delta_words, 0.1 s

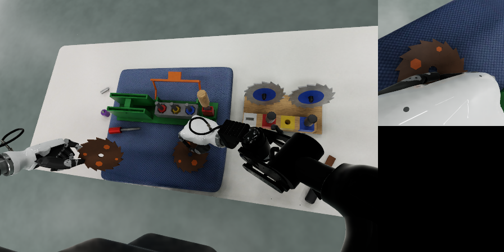R -141 674 108, -51 76 -41, -72 -11 68, 0, tips -36 136 215, -32 152 203, -40 120 159, -60 125 150, -80 130 142. L -399 534 64, 87 49 -8, -28 61 74, 3, tips 36 135 218, 33 155 206, 41 123 159, 61 128 151, 82 135 145. Camera 745, -20 95 25, 98 20 0

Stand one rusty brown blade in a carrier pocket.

R right 0t500500500i500501500 L left 1 up 6 away 13 tipaway 2 cw 2 tipleft 2 close 3t500500500i500500500
